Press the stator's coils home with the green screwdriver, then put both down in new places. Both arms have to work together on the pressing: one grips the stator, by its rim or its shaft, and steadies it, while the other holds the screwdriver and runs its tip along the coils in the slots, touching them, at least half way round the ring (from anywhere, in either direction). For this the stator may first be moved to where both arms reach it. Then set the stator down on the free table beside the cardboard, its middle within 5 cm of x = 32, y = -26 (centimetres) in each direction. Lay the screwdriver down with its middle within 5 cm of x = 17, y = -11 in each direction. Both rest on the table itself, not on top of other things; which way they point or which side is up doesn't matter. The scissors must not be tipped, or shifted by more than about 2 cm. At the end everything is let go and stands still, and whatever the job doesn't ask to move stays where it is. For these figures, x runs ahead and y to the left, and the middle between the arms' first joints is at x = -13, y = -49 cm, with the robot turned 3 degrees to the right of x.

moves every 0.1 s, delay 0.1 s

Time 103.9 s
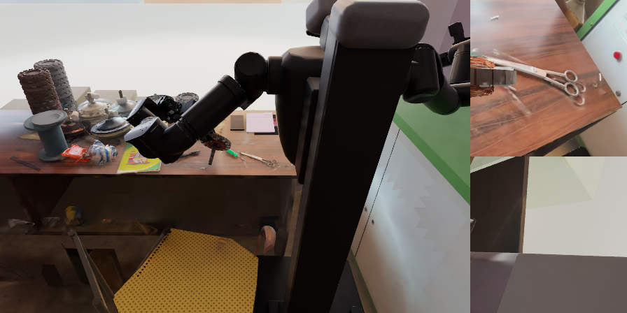C535 R706621603460557572588503547093e681604494 L480664523572566523479552417012e451613431

L515496514500498496490e499502506
L522494521499497494490e498503509
L529492527499497493490e498503511
L534491530499496493490e497504513
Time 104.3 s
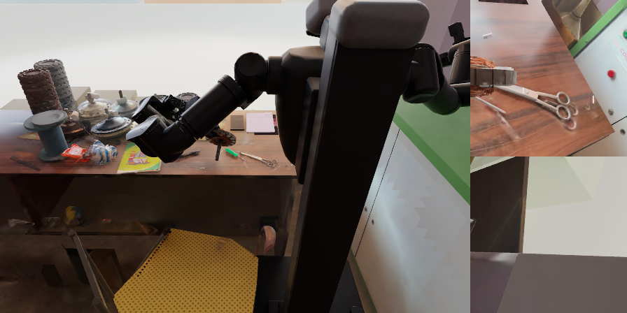C535 R706621603460557572588503547093e681604494 L486662530575561526487552416012e451614434

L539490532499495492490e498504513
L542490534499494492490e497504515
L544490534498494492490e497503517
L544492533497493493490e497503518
